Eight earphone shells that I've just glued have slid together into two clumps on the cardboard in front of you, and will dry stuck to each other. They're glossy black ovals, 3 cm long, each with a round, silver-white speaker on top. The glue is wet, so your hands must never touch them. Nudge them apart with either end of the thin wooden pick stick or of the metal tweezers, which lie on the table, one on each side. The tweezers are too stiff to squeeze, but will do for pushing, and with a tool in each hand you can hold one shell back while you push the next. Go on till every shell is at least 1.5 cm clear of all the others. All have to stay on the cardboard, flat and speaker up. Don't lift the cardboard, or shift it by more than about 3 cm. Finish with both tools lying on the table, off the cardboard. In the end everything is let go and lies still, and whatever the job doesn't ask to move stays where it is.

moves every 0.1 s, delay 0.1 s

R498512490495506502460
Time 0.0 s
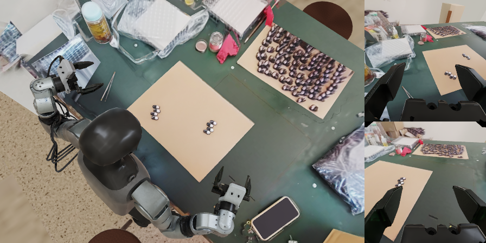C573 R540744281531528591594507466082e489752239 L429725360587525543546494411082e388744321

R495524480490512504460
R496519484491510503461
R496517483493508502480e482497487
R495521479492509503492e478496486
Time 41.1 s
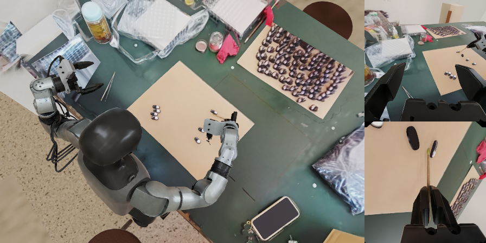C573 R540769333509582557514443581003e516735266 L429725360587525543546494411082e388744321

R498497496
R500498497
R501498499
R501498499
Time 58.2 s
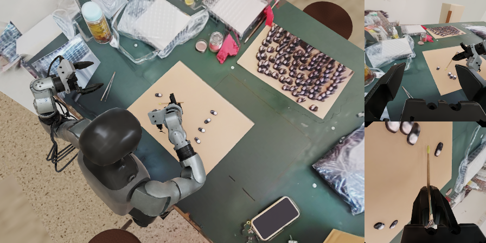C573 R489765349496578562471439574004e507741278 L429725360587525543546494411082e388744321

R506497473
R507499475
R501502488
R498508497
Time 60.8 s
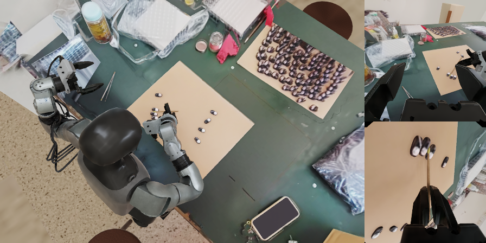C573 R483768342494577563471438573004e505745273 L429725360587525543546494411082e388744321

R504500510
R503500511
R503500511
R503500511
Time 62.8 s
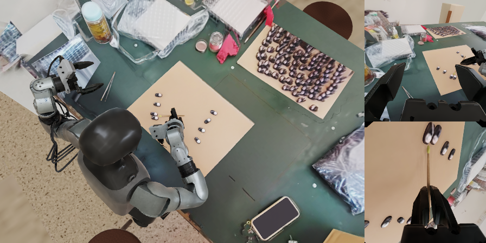C573 R489768338494577563471438573004e508744267 L429725360587525543546494411082e388744321

R491501500
R491501500
R493501500
R493501500
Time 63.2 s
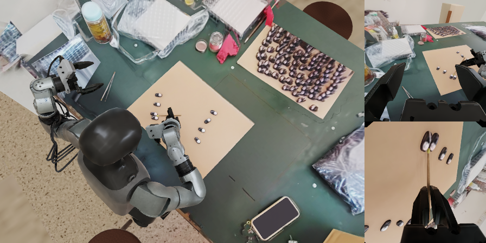C573 R486768338494577563471438573004e506745268 L429725360587525543546494411082e388744321

R493501500
R494500500e501499503
R496500500
R497500499
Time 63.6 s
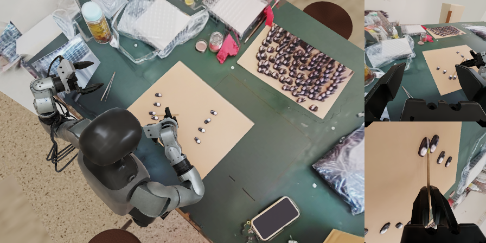C573 R484768339494577563472438573004e505746269 L429725360587525543546494411082e388744321

R498501499
R498500499
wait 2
R500501500
R502501500
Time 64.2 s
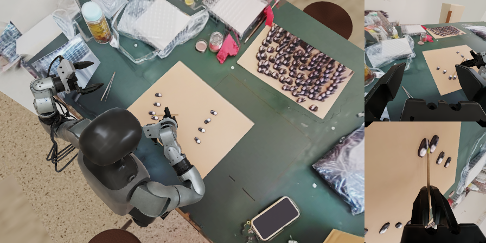C573 R484768339494577563471438573004e506746269 L429725360587525543546494411082e388744321

R501501496
R500501492
R499500494
R500500494
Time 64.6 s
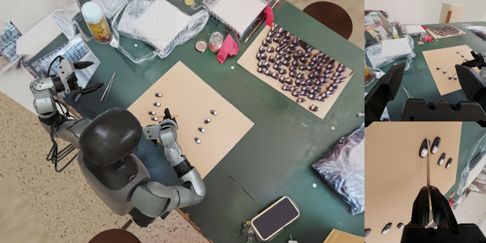C573 R484768337493577563471438573004e506746268 L429725360587525543546494411082e388744321

R500500493
R499501492
R499501492
R499501492
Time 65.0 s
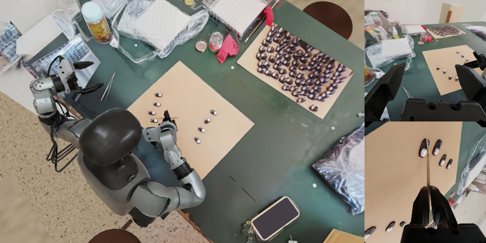C573 R483768335493577563472438573004e506746267 L429725360587525543546494411082e388744321

R500501492
R500500495
R500501497
R500501498
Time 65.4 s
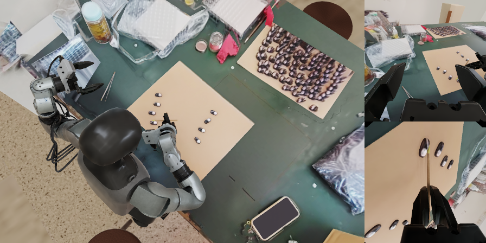C573 R483768333493577563471438573004e506746265 L429725360587525543546494411082e388744321

R500501498
R500501498
R501502499
hold
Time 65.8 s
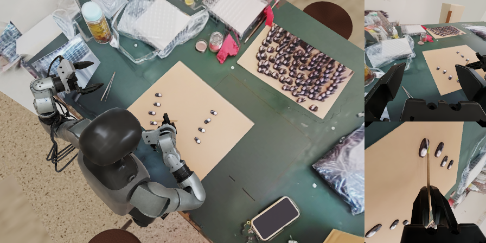C573 R483768333493577563471438573004e506746265 L429725360587525543546494411082e388744321

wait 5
R501499504
R501498508
R505490501500505503497
R509483492500510507497
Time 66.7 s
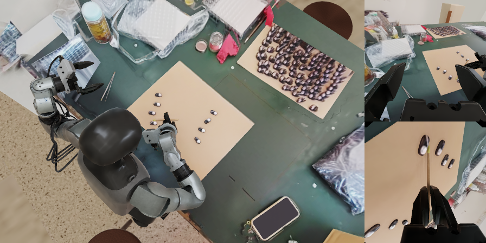C573 R484768334495577563471438573004e506746265 L429725360587525543546494411082e388744321

R517480481501515511497
R522482475501517512497
R518487480501513510497
R518488480502513510497e506493476
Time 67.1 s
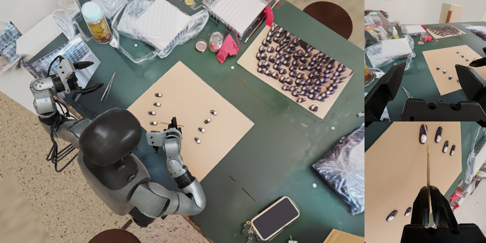C573 R489764328497578563488437577004e506747260 L429725360587525543546494411082e388744321

R521491475502515511497e505491469
R517493478502513509497
R517492479503513510497
R520494476502515511497
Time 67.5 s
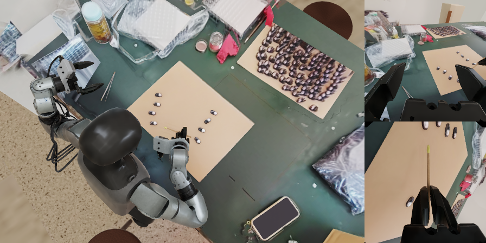C573 R495762319499577564509437577004e507744250 L429725360587525543546494411082e388744321

R518496478501512509497
R518494480503513509497
R521495476502515510497
R517496479501512509497
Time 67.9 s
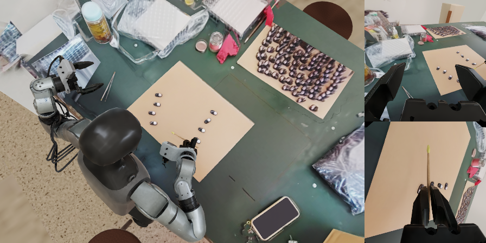C573 R502762310501577564531439573004e504741238 L429725360587525543546494411082e388744321

R518495480502513508497e482497477
R520497475502515510497e476498475
R517499478501512508497
R520498478502512507497
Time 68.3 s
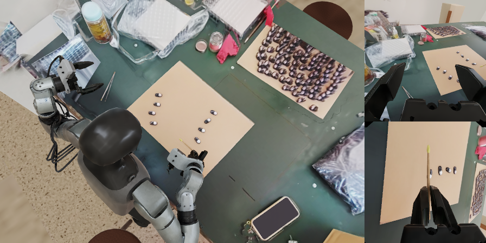C573 R508762301503577564551443565004e498739229 L429725360587525543546494411082e388744321

R521499475502515509497
R516500479501512508497
R518499479501513508497
R519502474501515511497
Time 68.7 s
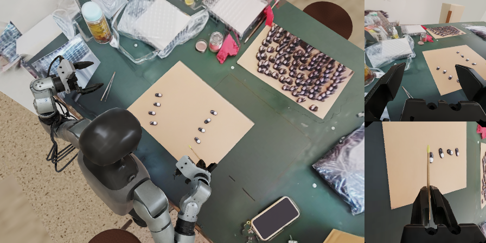C573 R514762293506576565565448555004e491737223 L429725360587525543546494411082e388744321

R522505466500519514497
R523504466501520514497
R523504467501520513497
R522505466500520514497
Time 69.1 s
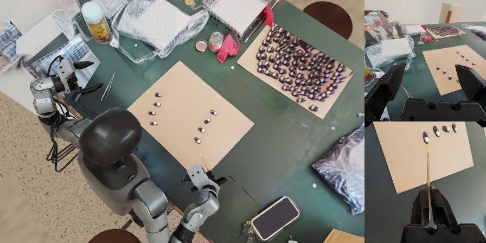C573 R521764283509577564582458538004e486737221 L429725360587525543546494411082e388744321

R522506467500520514497
R521507466500521515497
R521509467501522515497
R520510467500522515497
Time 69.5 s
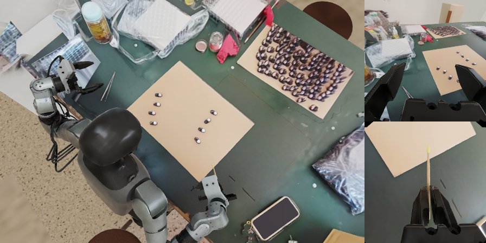C573 R529766272512578561594472518004e485737220 L429725360587525543546494411082e388744321

R518513470500521514497
R515513475500518513497
R512510481501514510497e505493497
R507511486501513509497e503494497
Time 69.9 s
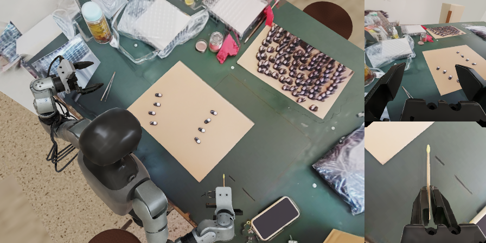C573 R534771263513580558599487495004e485737220 L429725360587525543546494411082e388744321

R503511491501513508497
R499513493501512509497
R499511494500510508497
R499506496500506505497
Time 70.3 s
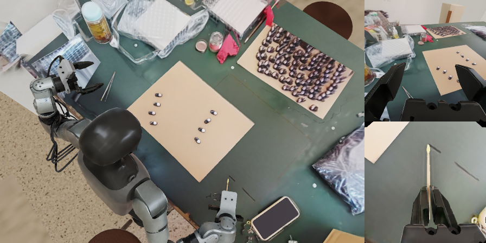C573 R535775260514581557598496481004e486736220 L429725360587525543546494411082e388744321

R499505497500503503497
R499506498
R499508498
R500508498
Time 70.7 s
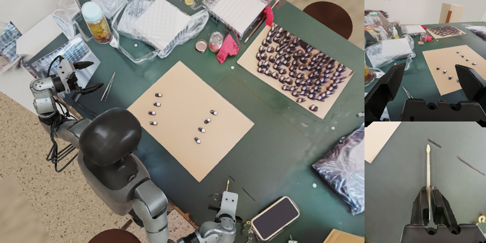C573 R535777259513582556597500478004e486737221 L429725360587525543546494411082e388744321

R500505498
R501502498
hold
R500501498
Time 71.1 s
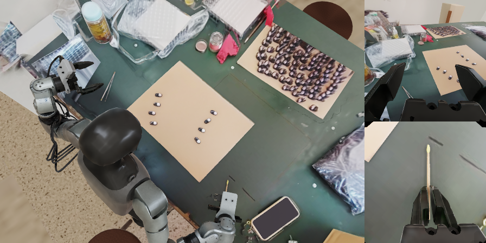C573 R535779260513581557598500478004e486738221 L429725360587525543546494411082e388744321

hold
R500501498
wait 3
R500501498499501500526
R500501498499501500526
R500500498500501500519
R499500499
hold
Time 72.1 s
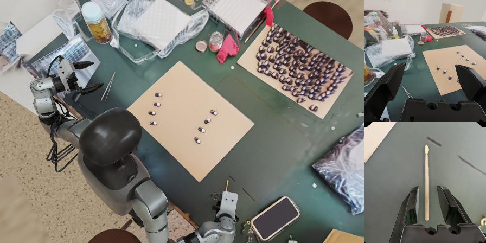C573 R536779260514581556597498478028e486738221 L429725360587525543546494411082e388744321

hold
hold
R500488497
R499475495
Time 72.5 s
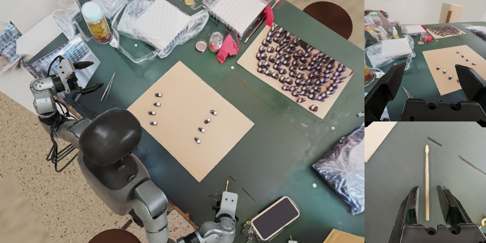C573 R535778259514581556597499478029e486737221 L429725360587525543546494411082e388744321

R500454494
R500441494
R501456497
R501478500
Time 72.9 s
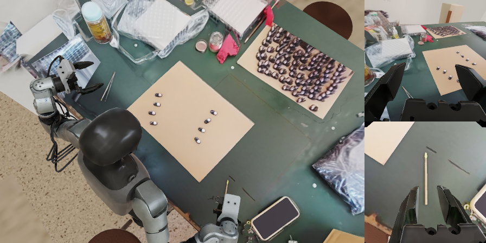C573 R535765257513582556597499478029e487732218 L429725360587525543546494411082e388744321

R501494501
R501497500
R502498501
R502498501
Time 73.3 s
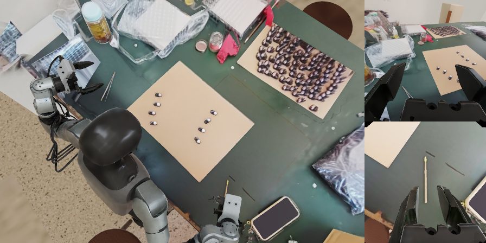C573 R535761257514581557597500477029e487730217 L429725360587525543546494411082e388744321

Re501495498
hold
hold
hold
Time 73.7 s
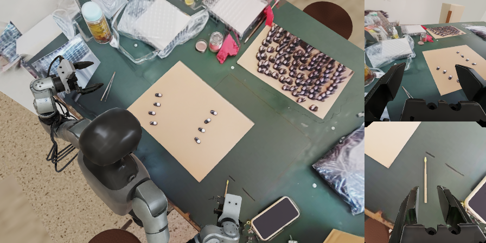C573 R535761257514581557597499477029e488729217 L429725360587525543546494411082e388744321

hold
hold
hold
hold
hold
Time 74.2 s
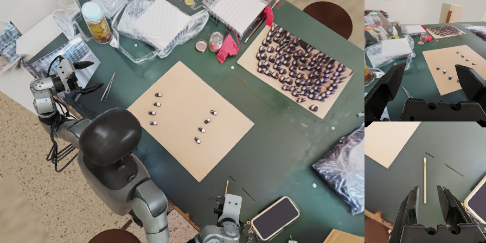C573 R535761257514581557597499477029e488729217 L429725360587525543546494411082e388744321

hold
hold
hold
hold
